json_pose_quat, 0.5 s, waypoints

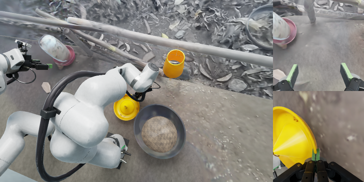R 357 -255 58, -44 29 -85, 72 -45 -53, 3. L 346 261 382, 45 -2 -89, -2 -100 0, 91. Camera 212 -471 1031, 20 23 -95, 32 -93 -16
{"right": {"position": [0.357, -0.255, 0.058], "rotation": [0.241, -0.842, -0.466, 0.128], "gripper": 0.003}, "left": {"position": [0.346, 0.261, 0.382], "rotation": [0.005, 0.972, -0.011, 0.233], "gripper": 0.091}}

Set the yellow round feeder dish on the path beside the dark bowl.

{"right": {"position": [0.368, -0.268, 0.034], "rotation": [0.234, -0.828, -0.490, 0.138], "gripper": 0.000}}
